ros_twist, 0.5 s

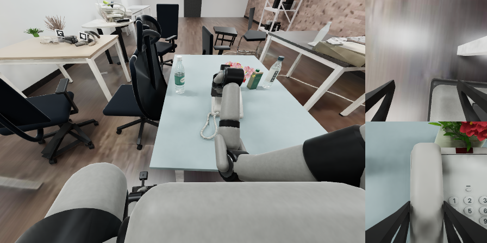R 640 -137 95, 69 -11 -71, -15 -99 1, 45. L 303 273 -368, 42 4 -91, 9 -100 0, 89. Base. Camera 63 58 478, 69 0 -72, 0 -100 0

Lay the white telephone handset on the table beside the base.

right_twist: {linear: {x: 0.000, y: 0.005, z: 0.011}, angular: {x: 0.01, y: 0.00, z: 0.01}}
right_gripper: {position: 0.000}
left_twist: {linear: {x: 0.000, y: 0.000, z: 0.000}, angular: {x: 0.00, y: 0.00, z: 0.00}}
left_gripper: {position: 0.089}
cmd_vel: {linear: {x: 0.000, y: 0.000}, angular: {z: 0.000}}
